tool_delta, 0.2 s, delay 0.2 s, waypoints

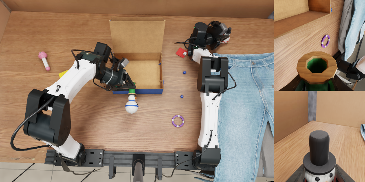R 442 850 601, 94 9 32, 33 -4 -94, 30. L -23 764 284, 76 63 -17, 63 -78 -5, 23. Camera 910, 0 94 33, 100 0 0

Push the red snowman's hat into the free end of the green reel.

R548513453523502484489 L480488481513475517489
